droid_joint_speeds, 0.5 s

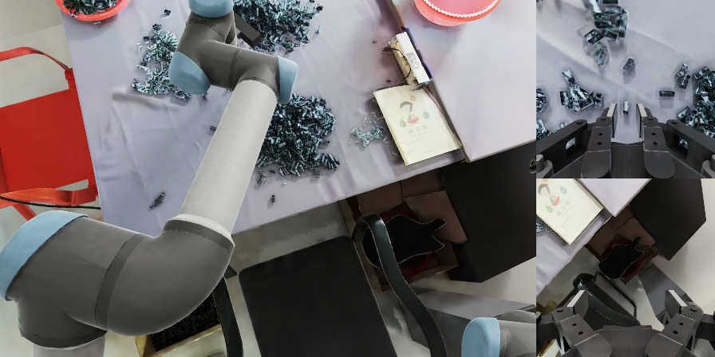R joints -203 -117 117 -89 -91 19, 320 -391 301, -3 -1 -100, -66 -75 2, 85. L joints -211 -32 49 -107 -90 28, 784 78 38, 0 0 -100, -86 -51 0, 22. Camera 316 99 834, 23 -6 -97, -26 -96 0

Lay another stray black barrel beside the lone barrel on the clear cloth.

[0.00, 0.00, 0.00, 0.00, 0.00, 0.00, 0.00, 0.00, 0.00, 0.02, -0.02, 0.00, -0.03, 0.74]
